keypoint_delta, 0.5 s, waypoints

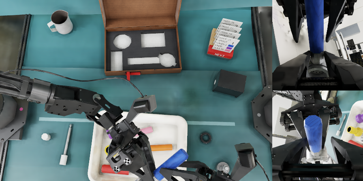R 61 561 -9, -89 17 43, 30 92 26, 46. L 23 568 -22, 65 14 -75, -26 -88 -39, 24. Camera 792, -2 95 30, 100 2 0

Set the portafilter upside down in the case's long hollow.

R474534465509478516510484527 L497514497501517504489475484
